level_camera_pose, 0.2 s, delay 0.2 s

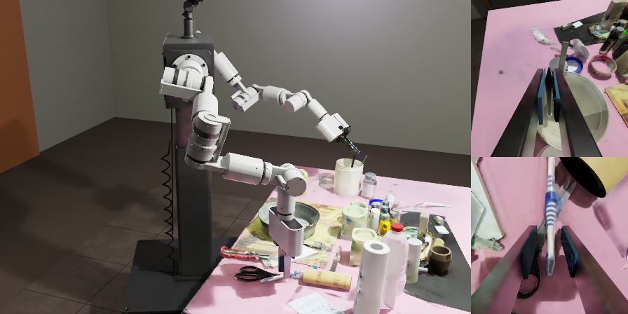R 147 877 1401, 0 100 0, 35 0 -94, 27. L 492 730 2057, 64 62 -45, -58 1 -81, 7. Base. Camera 905, 0 34 94, 100 0 0
R537719600500600500535500406027 L623682764564562455442501419007 B500500500

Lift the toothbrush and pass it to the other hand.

R537721600500600500535500406026 L623683764564562455442500419000
